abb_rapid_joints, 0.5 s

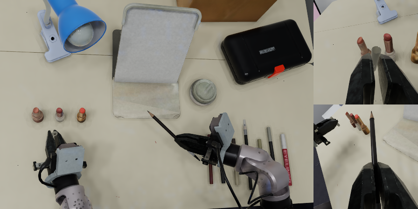R joints -29 -32 3 -10 46 61 35, 302 -34 107, 35 86 -38, 75 -50 -44, 6. L joints -2 14 3 -35 2 45 8, 308 242 87, 92 28 -28, 20 -93 -29, 9. Camera 142 206 874, 29 -23 -93, -2 -97 23
T_ROB_R: MoveAbsJ [-29.3,-31.9,2.6,-10.3,45.8,61.3,35.5], vmax, fine, tool0;
T_ROB_R: g_MoveTo 6.4;
T_ROB_L: MoveAbsJ [-1.7,13.7,3.1,-34.8,2.0,45.1,7.7], vmax, fine, tool0;
T_ROB_L: g_MoveTo 8.6;

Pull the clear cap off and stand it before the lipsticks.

T_ROB_R: MoveAbsJ [-20.1,-15.2,-12.2,-5.3,58.6,65.7,25.0], vmax, fine, tool0;
T_ROB_R: g_MoveTo 0.0;
T_ROB_L: MoveAbsJ [-7.8,16.8,24.9,-16.8,-13.3,44.6,-7.0], vmax, fine, tool0;
T_ROB_L: g_MoveTo 0.0;
